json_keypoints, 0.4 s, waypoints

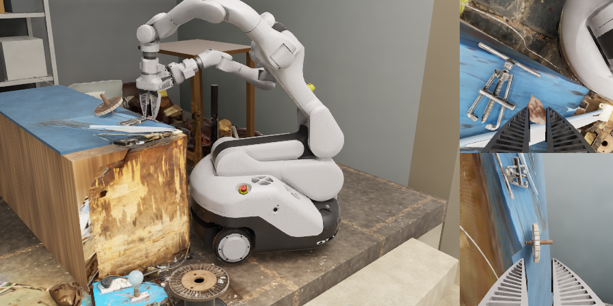R 497 -272 682, 91 25 -34, 33 8 94, 42. L 501 20 616, 6 -4 -100, -87 48 -7, 26. Base. Camera 465 1919 1133, -15 -93 -34, -99 15 0
{"right": {"points": [388.2, -301.9, 722.6, 486.9, -275.1, 652.7, 507.3, -269.8, 711.0]}, "left": {"points": [494.7, 25.4, 736.1, 481.2, 31.6, 614.8, 521.5, 9.3, 618.0]}, "base": [0.0, 0.0, 0.000]}

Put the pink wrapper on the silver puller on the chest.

{"right": {"points": [388.5, -302.3, 722.7, 487.4, -275.7, 652.6, 507.9, -270.4, 711.7]}, "left": {"points": [494.5, 25.3, 720.6, 485.5, 29.0, 599.6, 517.2, 11.0, 602.3]}}
